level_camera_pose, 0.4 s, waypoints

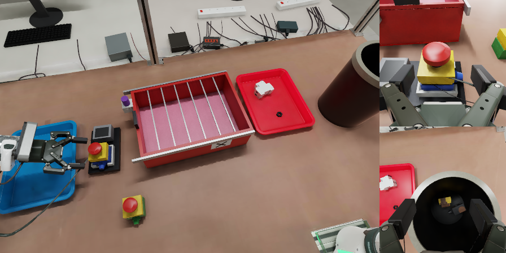R 656 432 558, -6 87 50, 99 0 11, 82. L -373 685 270, 87 48 13, 15 -1 -99, 83. Camera 790, -1 88 48, 100 1 0
R664608390494587550599500511082 L407671318587548513515499401083

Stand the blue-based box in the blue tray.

R664608390494587549599500512083 L409670321590542514515500401083
